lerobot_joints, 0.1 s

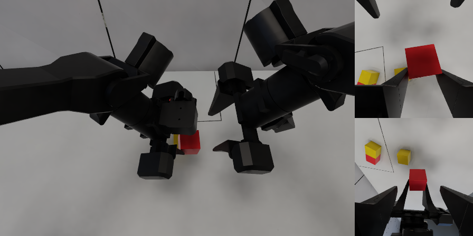R joints 26 94 74 -46 -22 114, 318 -77 187, 18 50 -85, -97 -4 -23, 69. L joints -36 111 81 -35 21 61, 331 -12 131, 11 -52 -85, -97 14 -21, 38. Camera 73 -5 538, 62 0 -79, -2 -100 -1
{"right_j1.pos": 25.5, "right_j2.pos": 94.2, "right_j3.pos": 74.4, "right_j4.pos": -46.0, "right_j5.pos": -21.9, "right_j6.pos": 114.2, "right_grip.pos": 80, "left_j1.pos": -36.0, "left_j2.pos": 111.0, "left_j3.pos": 80.5, "left_j4.pos": -34.7, "left_j5.pos": 20.8, "left_j6.pos": 60.7, "left_grip.pos": 44}

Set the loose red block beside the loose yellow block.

{"right_j1.pos": 26.3, "right_j2.pos": 95.1, "right_j3.pos": 73.5, "right_j4.pos": -44.1, "right_j5.pos": -21.5, "right_j6.pos": 114.9, "right_grip.pos": 80, "left_j1.pos": -36.0, "left_j2.pos": 110.9, "left_j3.pos": 80.3, "left_j4.pos": -34.6, "left_j5.pos": 20.7, "left_j6.pos": 60.6, "left_grip.pos": 0}
